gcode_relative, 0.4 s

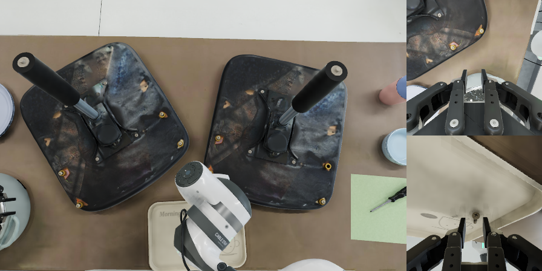R 290 -83 25, -49 -35 -80, 59 -81 0, 27. L 377 439 273, 0 -1 -100, -100 -7 0, 26. Camera 450 15 874, 15 -1 -99, 1 -100 1

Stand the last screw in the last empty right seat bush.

T1 G91 G1 X0.0 Y0.0 Z-0.4 A0.0 B0.0 C0.0 S26.5
T2 G91 G1 X0.0 Y0.0 Z0.0 A0.0 B0.0 C0.0 S25.8
